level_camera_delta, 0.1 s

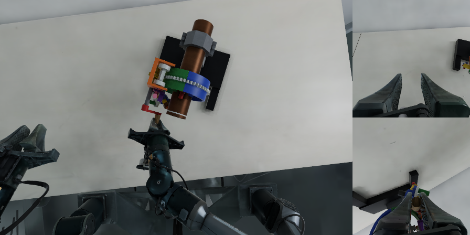R -71 561 -6, -17 74 65, -88 -41 25, 15. L -333 404 -22, -7 67 74, 100 1 9, 34. Camera 696, -1 100 2, 100 1 0

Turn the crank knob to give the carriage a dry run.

R478501504499500504485 L500500500500500500501
